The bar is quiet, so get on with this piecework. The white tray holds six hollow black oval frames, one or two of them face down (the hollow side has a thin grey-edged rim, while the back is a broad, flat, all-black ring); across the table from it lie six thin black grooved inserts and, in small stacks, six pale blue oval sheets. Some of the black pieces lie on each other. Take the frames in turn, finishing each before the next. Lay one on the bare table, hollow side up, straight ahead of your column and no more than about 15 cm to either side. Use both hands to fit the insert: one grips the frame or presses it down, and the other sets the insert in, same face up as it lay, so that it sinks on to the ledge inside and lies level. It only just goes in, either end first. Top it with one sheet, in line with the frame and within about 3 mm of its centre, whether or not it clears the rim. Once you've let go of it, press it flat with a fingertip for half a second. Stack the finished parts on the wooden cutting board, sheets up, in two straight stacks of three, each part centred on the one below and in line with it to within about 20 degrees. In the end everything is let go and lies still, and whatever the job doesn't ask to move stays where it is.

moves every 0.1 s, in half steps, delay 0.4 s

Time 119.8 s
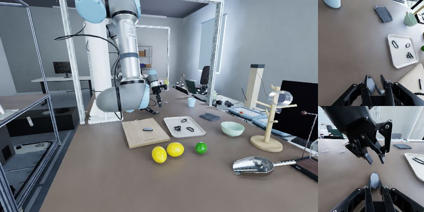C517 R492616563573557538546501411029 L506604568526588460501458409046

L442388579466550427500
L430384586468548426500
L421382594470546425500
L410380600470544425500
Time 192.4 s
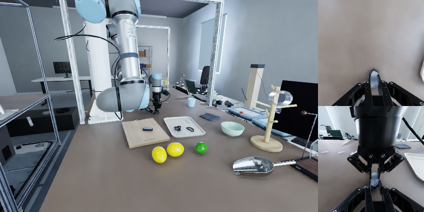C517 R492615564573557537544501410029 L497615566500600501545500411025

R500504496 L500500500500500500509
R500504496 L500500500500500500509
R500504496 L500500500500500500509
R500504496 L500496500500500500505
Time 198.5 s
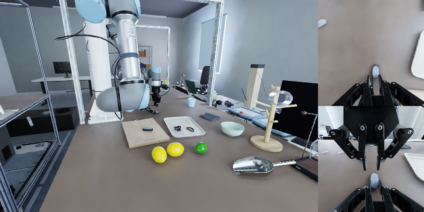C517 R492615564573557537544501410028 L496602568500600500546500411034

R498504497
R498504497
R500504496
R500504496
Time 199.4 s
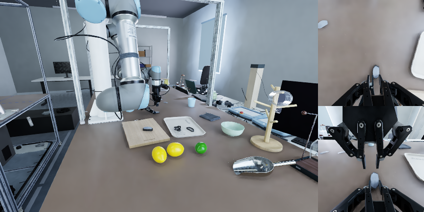C517 R492615564573557537544501410028 L496602569500600500546500411034

R500504496
R500504496 L496506514
R500504496 L488522554500496500500
R498504497 L476544616500492500500
R498504497 L460566691500486500500
R500504496 L441576761500480500500
R500504496 L447560720500482500500
R500504496 L427556757500480500500
R498504497 L442536692500484500500
R498504497 L420530733500480500500
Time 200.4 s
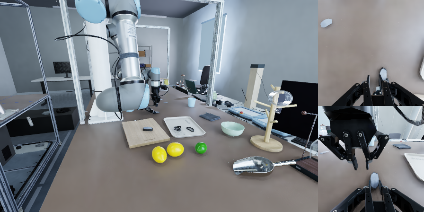C517 R492615564573557537544501410028 L494606580500600500548500412034

R498504497 L395516767500478500500
R500504496 L411508718500482500500
R500504496 L391494739500480500500
R498504497 L379480735500478500500
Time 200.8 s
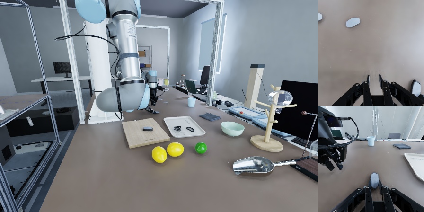C517 R492615564573557537544501410028 L485614611500600500555500417034

R498504497 L402480684500484500500
R498504497 L396470678500482500500
R498504497 L404466652500484500500
R498504497 L420468624500488500500
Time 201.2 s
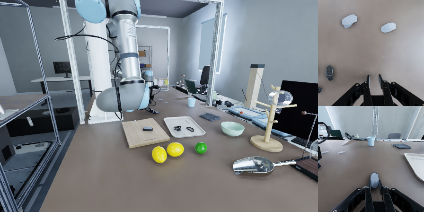C517 R492615564573557537544501410028 L473615640500600500562500422034

R498504497 L443474587500492500500
R498504497 L464482554
R498504497 L482490529
R498504497 L490494515
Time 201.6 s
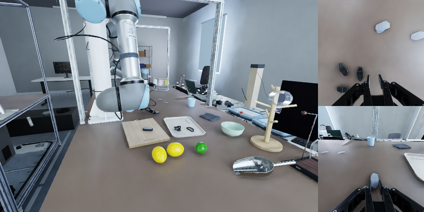C517 R492615564573557537544501410028 L461612661500600500567500426034

R498504497 L495498508
R499504498 L498498504
R498504497
R498504497
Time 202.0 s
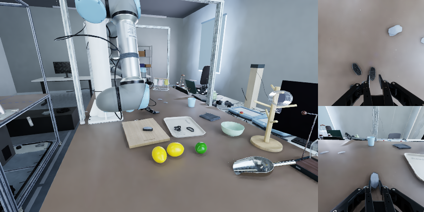C517 R492615564573557537544501410028 L457610666500600500569500427034

R498504497
R498504497
R498504497
R498504497
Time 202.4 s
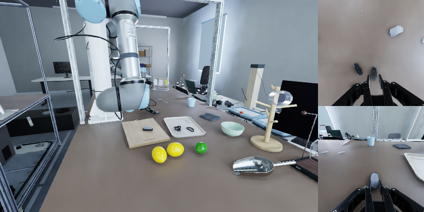C517 R492615564573557537544501410028 L457609667500600500569500427034

R498504497
R498504497
R498504497
R498500497
R499498498
R499486494
R498474492
R498464489
R498456489
R497454488
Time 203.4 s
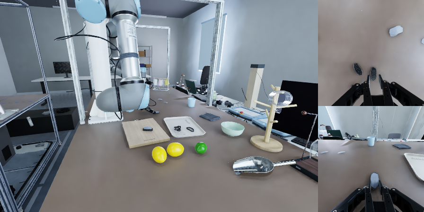C517 R492615564573557537544501410028 L457609667500600500569500427034

R496452489
R496454489
R496454489
R496452489
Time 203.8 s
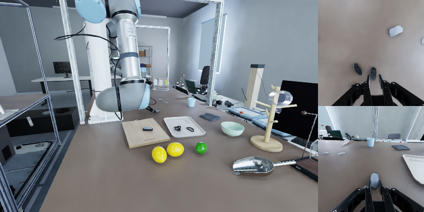C517 R492611562573557537544501410028 L457609667500600500569500427034

R496452489
R496450489
R496450489
R497450488
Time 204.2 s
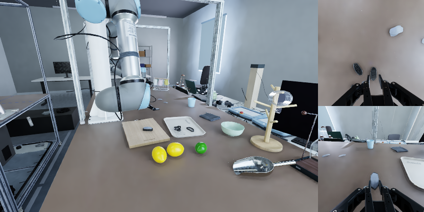C517 R492606561573557537544501410028 L457610667500600500569500427034

R496452489
R497464490
R496476493
R498486497
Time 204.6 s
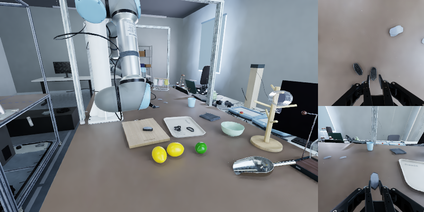C517 R491600560573557537544501410028 L457610667500600500569500427034

R499492498
R499496498
hold
hold
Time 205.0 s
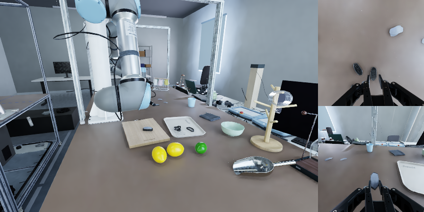C517 R491596559573557537544501410028 L457610667500600500569500427034

hold
hold
hold
hold
